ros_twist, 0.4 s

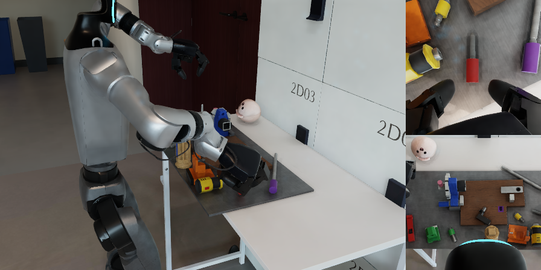R 288 -227 43, 16 35 -92, 91 -42 0, 39, tips -16 60 128, -17 108 126, -50 44 58. L 321 215 200, 16 -5 -99, 95 -24 17, 35, tips 10 61 124, 12 104 130, 46 41 54. Camera -90 -920 514, 34 85 -40, 93 -37 1

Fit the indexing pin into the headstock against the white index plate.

right_twist: {linear: {x: 0.005, y: 0.017, z: -0.029}, angular: {x: 0.01, y: 0.00, z: 0.00}}
right_gripper: {position: 0.046}
right_thumb: {thumb_x: 0.000, thumb_y: 0.000, thumb_z: 0.000}
right_index: {index_x: 0.000, index_y: 0.000, index_z: 0.000}
right_middle: {middle_x: 0.000, middle_y: 0.000, middle_z: 0.000}
left_twist: {linear: {x: 0.000, y: 0.000, z: 0.000}, angular: {x: 0.00, y: 0.00, z: 0.00}}
left_gripper: {position: 0.040}
left_thumb: {thumb_x: 0.000, thumb_y: 0.000, thumb_z: 0.000}
left_index: {index_x: 0.000, index_y: 0.000, index_z: 0.000}
left_middle: {middle_x: 0.000, middle_y: 0.000, middle_z: 0.000}
